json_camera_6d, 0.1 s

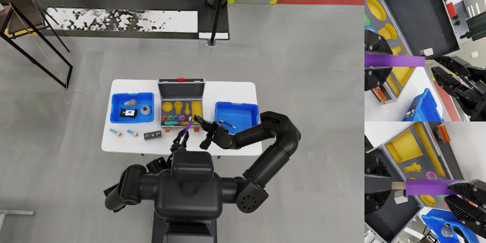R 92 -27 1178, -46 -42 79, -79 -22 -57, 21. L 19 69 1213, 36 -77 53, 84 51 17, 21. Camera 1330, 0 -32 -95
{"right": {"position": [0.092, -0.027, 1.178], "rotation": [-0.412, 0.882, 0.228, -0.789, -0.220, -0.574], "gripper": 0.021}, "left": {"position": [0.019, 0.069, 1.213], "rotation": [0.398, -0.390, -0.830, 0.844, 0.510, 0.166], "gripper": 0.021}}

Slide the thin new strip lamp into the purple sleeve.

{"right": {"position": [0.086, -0.020, 1.181], "rotation": [-0.408, 0.885, 0.225, -0.787, -0.216, -0.577], "gripper": 0.022}, "left": {"position": [0.019, 0.070, 1.213], "rotation": [0.398, -0.389, -0.831, 0.844, 0.510, 0.166], "gripper": 0.008}}
